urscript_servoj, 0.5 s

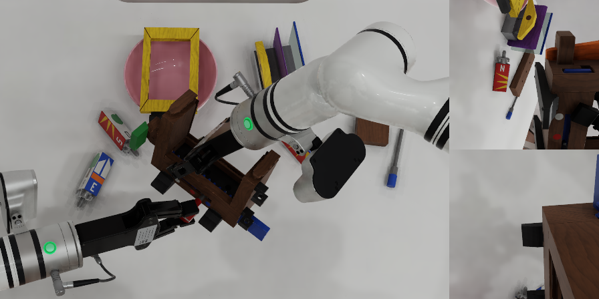R joints 72 93 -137 -59 -77 -58 -4, 365 50 194, -3 54 -84, -72 58 40, 52. L joints -20 -74 157 84 -10 36 224, 287 56 204, 30 -89 -33, 33 -23 92, 20. Camera 165 5 950, 27 0 -96, 0 -100 0
servoj([1.2492, 1.6285, -2.3959, -1.0373, -1.3456, -1.0190, -0.0697]) # right
rq_move(41) # right
servoj([-0.3476, -1.3001, 2.7353, 1.4669, -0.1664, 0.6319, 3.9101]) # left
rq_move(175) # left

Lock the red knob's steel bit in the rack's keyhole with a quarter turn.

servoj([1.2475, 1.6251, -2.3938, -1.0395, -1.3447, -1.0206, -0.0715]) # right
rq_move(213) # right
servoj([-0.3236, -1.3023, 2.7176, 1.4975, -0.1676, 0.5937, 3.9397]) # left
rq_move(255) # left
